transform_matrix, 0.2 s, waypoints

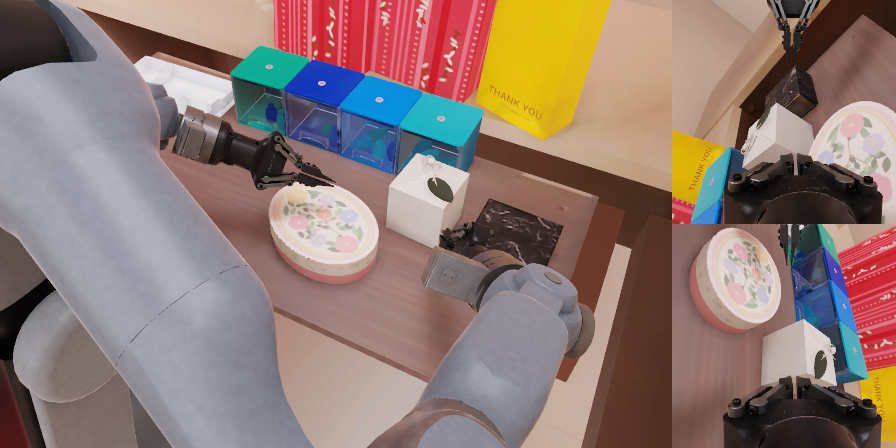R 435 -351 127, 64 57 -52, 64 0 77, 5. L 436 -145 125, 49 -76 -42, -64 0 -77, 6. Camera -146 -555 782, 57 39 -73, 56 -83 0
right matrix: -0.438 0.636 0.636 0.435 0.822 -0.003 0.570 -0.351 0.364 0.772 -0.521 0.127; gripper: 0.005
left matrix: -0.587 -0.643 0.493 0.436 -0.646 0.004 -0.764 -0.145 0.489 -0.766 -0.417 0.125; gripper: 0.006

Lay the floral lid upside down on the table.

right matrix: -0.440 0.464 0.769 0.365 0.844 -0.078 0.530 -0.298 0.306 0.883 -0.357 0.105
left matrix: -0.759 -0.453 0.467 0.411 -0.558 0.085 -0.825 -0.053 0.335 -0.887 -0.317 0.107; gripper: 0.005
